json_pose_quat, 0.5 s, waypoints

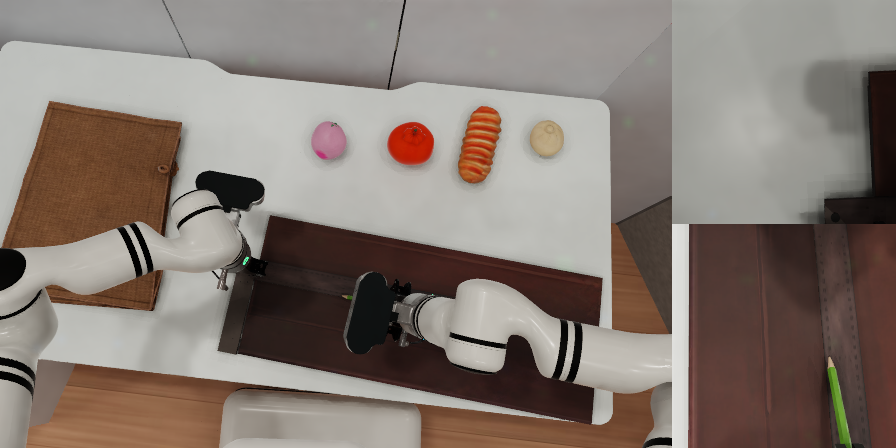R 270 -85 86, 15 19 -97, 98 -14 12, 7. L 316 160 22, 0 1 -100, -9 -100 -1, 32. Camera 177 -14 971, 24 3 -97, 11 -99 0
{"right": {"position": [0.270, -0.085, 0.086], "rotation": [0.024, -0.746, -0.655, -0.120], "gripper": 0.007}, "left": {"position": [0.316, 0.160, 0.022], "rotation": [0.005, -0.999, 0.043, -0.001], "gripper": 0.032}}

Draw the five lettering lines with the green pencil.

{"right": {"position": [0.277, 0.037, 0.082], "rotation": [0.028, -0.736, -0.665, -0.126], "gripper": 0.000}, "left": {"gripper": 0.000}}
